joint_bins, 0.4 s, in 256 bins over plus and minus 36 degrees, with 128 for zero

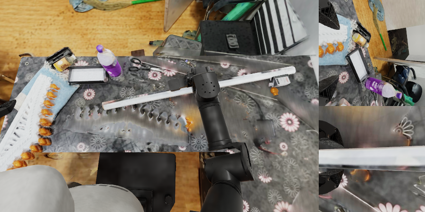R joints -30 -28 26 -70 64 0 77, 527 -341 24, 18 -13 -97, 96 24 15, 46. L joints 12 15 45 -131 -17 54 -81, 382 437 254, 75 -34 -57, -40 -92 1, 92. Camera 194 -162 854, 26 1 -96, 4 -100 0

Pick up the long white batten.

140 135 124 110 137 159 140 1 128 128 128 128 128 128 128 255
